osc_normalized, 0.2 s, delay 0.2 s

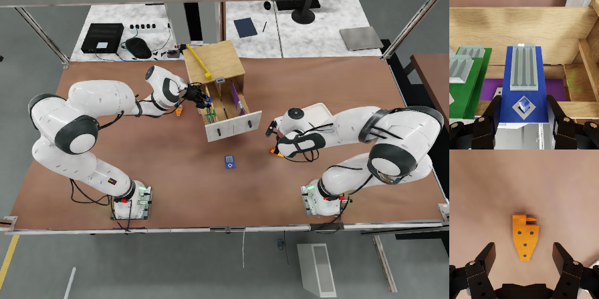R 241 -303 68, 0 0 -100, 88 -48 0, 78. L 438 97 250, 15 -62 -77, 96 26 -2, 56. Camera -274 -8 1192, 41 1 -91, -1 -100 -2

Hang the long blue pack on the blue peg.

[0.000, 0.000, 0.000, 0.000, 0.000, 0.000, -0.77, 0.004, -0.008, 0.002, 0.000, 0.000, 0.000, -0.60]
